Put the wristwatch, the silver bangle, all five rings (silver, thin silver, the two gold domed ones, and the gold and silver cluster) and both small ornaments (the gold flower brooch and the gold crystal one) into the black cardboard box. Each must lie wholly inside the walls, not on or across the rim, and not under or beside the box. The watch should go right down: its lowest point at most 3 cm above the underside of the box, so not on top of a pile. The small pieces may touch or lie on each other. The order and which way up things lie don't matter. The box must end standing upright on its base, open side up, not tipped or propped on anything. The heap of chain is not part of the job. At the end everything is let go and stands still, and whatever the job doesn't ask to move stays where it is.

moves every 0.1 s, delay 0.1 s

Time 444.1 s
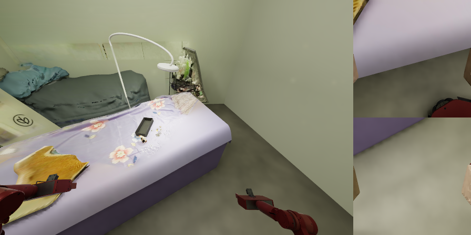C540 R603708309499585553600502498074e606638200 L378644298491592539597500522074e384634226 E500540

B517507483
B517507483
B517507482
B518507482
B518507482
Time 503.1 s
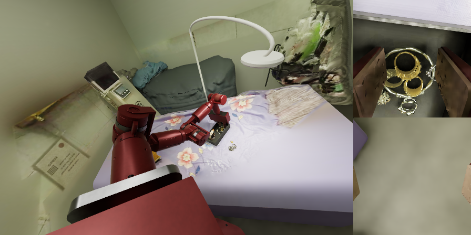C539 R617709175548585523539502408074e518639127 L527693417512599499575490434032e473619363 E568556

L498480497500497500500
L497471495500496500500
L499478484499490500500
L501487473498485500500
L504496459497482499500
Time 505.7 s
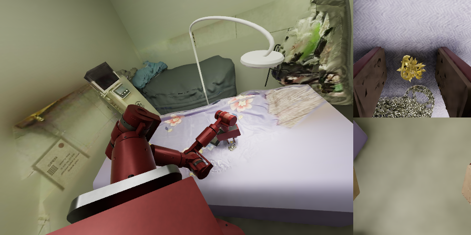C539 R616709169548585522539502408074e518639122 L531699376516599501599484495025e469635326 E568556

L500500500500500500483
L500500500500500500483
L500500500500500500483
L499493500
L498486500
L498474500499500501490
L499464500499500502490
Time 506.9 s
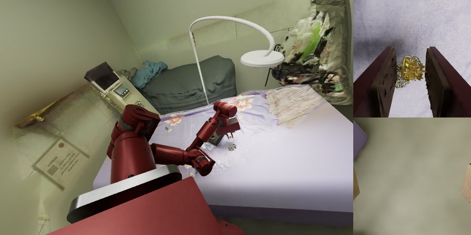C539 R617709175548585523539502408074e519639127 L531684381513599499599487496018e474633333 E568556

hold
L499495500500498500490
L498490501500496500490
L494488509498489500490
L490488517497482501490
L483492528497474501490
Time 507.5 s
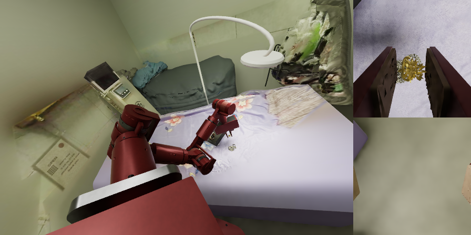C539 R617709175548585523539502408074e519639127 L529680383513599499599487509018e475632335 E568556

L478497536496469501490
L478502536496469501490
L481503533496471500490
L488513523497480500490
L494521515498488500490
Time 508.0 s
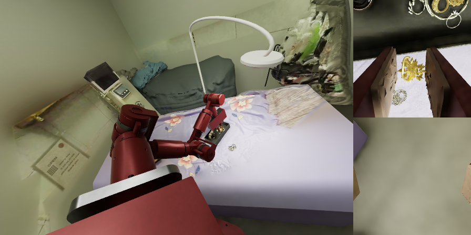C539 R616709169548585522539502408074e518639122 L519680395512599498581491558018e477629336 E568556

L499531506499493500490
L503536501500496500490
L502527499499497501490
L501517500
L501508501500499500514
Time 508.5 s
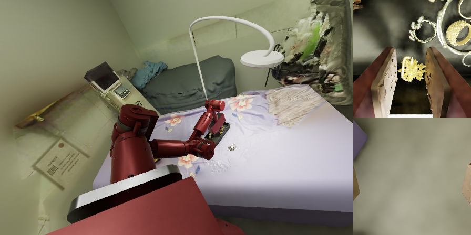C539 R616709169548585522539502408074e518639122 L519695397511599497574493567018e476630337 E568556

L501502500500500500511
hold
hold
hold
hold
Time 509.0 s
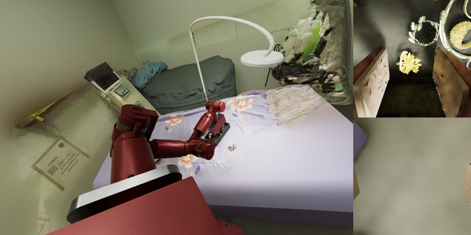C539 R616709169548585522539502408074e518639122 L519696396511599497574494567029e476630337 E568556

L499494500
L498487500
L496471501501501500500
L494458501
L494449501501501501540
L494445502501502501540
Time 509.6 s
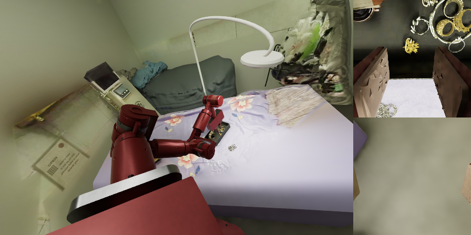C539 R616709169548585522539502408074e518639122 L517682397511599498574493567041e477628339 E568556

L493452508503506503521
L491460513506510505505
L492475517511520511500
L493488519515528515500
L495496514511521511500
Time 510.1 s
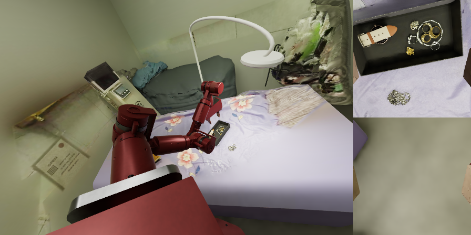C539 R617709175548585523539502408074e519639127 L514661409500600510589495545073e480624351 E568556

L495500509506512507500
L498500505503506503500
hold
hold
hold
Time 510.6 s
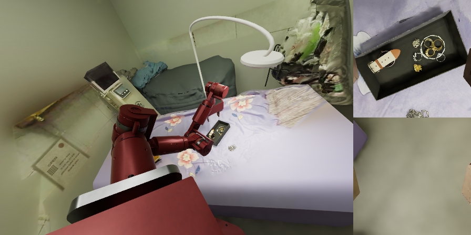C539 R616709169548585522539502408074e518639122 L512660407494598519596500529073e476624347 E568556

hold
hold
hold
hold
hold
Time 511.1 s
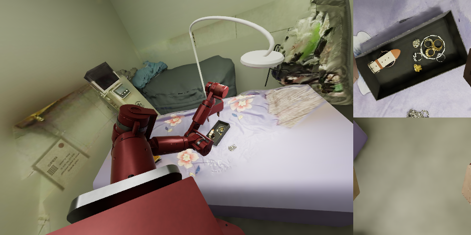C539 R616709169548585522539502408074e518639122 L512660407494598519596500529073e476624347 E568556

hold
hold
hold
hold
hold
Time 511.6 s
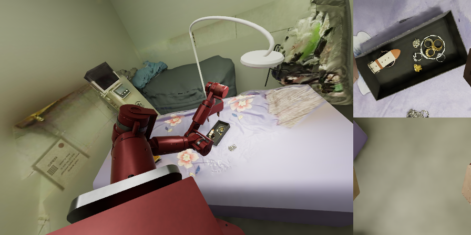C539 R616709169548585522539502408074e518639122 L512660407494598519596500529073e476624347 E568556

done
